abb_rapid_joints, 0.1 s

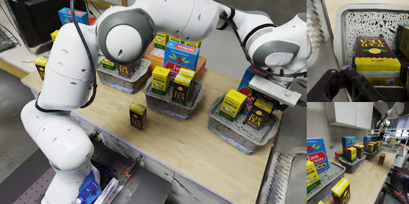R joints -12 30 -39 -87 21 114 -45, 506 -478 199, 5 -2 -100, 19 98 -1, 61. Camera -161 -398 790, 59 34 -73, 52 -85 2
MoveAbsJ [-12.5,30.2,-39.3,-87.3,20.6,113.6,-44.7], vmax, fine, tool0;
g_MoveTo 61.4;

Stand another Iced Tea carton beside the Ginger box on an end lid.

MoveAbsJ [-12.9,30.7,-39.1,-86.5,20.6,113.2,-44.7], vmax, fine, tool0;
g_MoveTo 21.7;
